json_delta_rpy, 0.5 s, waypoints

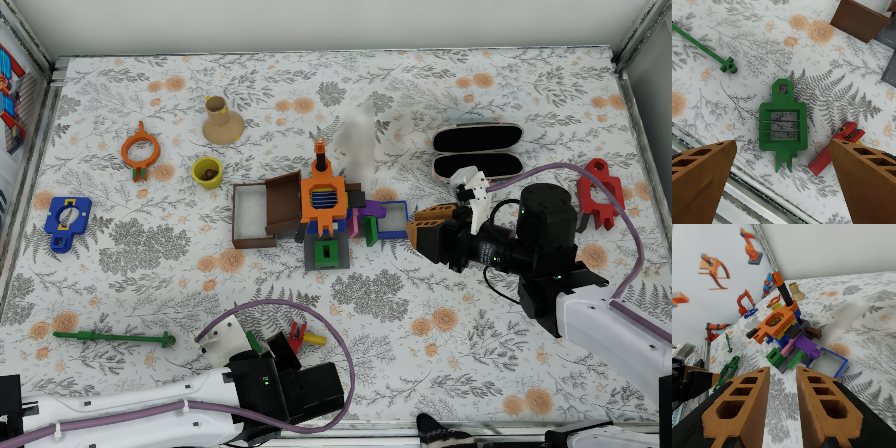R 324 -119 144, 45 83 -33, 70 -56 -44, 24. L 138 139 59, 44 27 -86, 53 -85 1, 90. Camera 5 -2 845, 42 0 -91, -1 -100 -1

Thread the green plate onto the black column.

{"right": {"position": {"x": 0.0, "y": 0.1, "z": 0.2}}, "left": {"position": {"x": 9.0, "y": 2.7, "z": -32.4}, "rotation": {"roll": -0.5, "pitch": 0.5, "yaw": -0.2}, "grip": 0.97}}
